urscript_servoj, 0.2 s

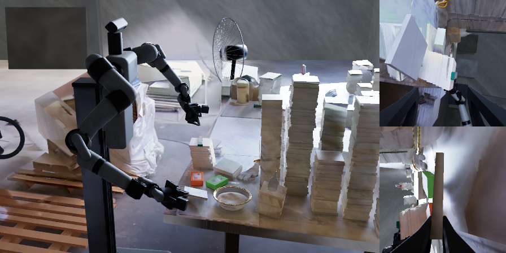R joints 40 49 22 -107 104 49 -23, 318 -258 42, 69 66 -30, -21 -20 -96, 10. L joints -14 86 -48 -80 107 39 -68, 313 369 142, 54 -80 -27, 15 -22 96, 54. Camera 504 -1749 881, -11 93 -34, 99 11 0
servoj([0.7041, 0.8509, 0.3831, -1.8619, 1.8095, 0.8595, -0.4004]) # right
rq_move(226) # right
servoj([-0.2476, 1.4986, -0.8416, -1.3880, 1.8746, 0.6755, -1.1901]) # left
rq_move(103) # left

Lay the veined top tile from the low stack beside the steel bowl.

servoj([0.6887, 0.8508, 0.3658, -1.8356, 1.7836, 0.8528, -0.4509]) # right
rq_move(189) # right
rq_move(102) # left
